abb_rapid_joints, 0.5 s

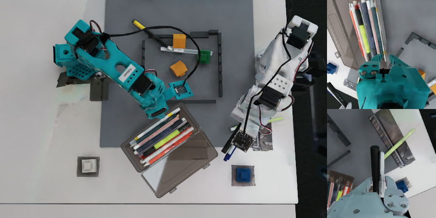R joints -62 -24 19 87 88, -157 -165 107, -13 7 -99, -49 -87 0, 20. L joints 42 3 0 73 -23, -145 32 85, -14 -16 -98, 86 47 -20, 15. Camera -255 -14 863, 15 5 -99, 6 -100 -4
T_ROB_R: MoveAbsJ [-62.4,-23.6,18.8,86.8,87.8], vmax, fine, tool0;
T_ROB_R: g_MoveTo 19.8;
T_ROB_L: MoveAbsJ [42.3,3.2,0.1,73.5,-23.1], vmax, fine, tool0;
T_ROB_L: g_MoveTo 15.2;

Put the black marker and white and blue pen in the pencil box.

T_ROB_R: MoveAbsJ [-50.1,-11.5,4.6,87.0,95.2], vmax, fine, tool0;
T_ROB_R: g_MoveTo 0.0;
T_ROB_L: MoveAbsJ [30.8,-15.0,19.6,73.5,-42.8], vmax, fine, tool0;
T_ROB_L: g_MoveTo 14.7;
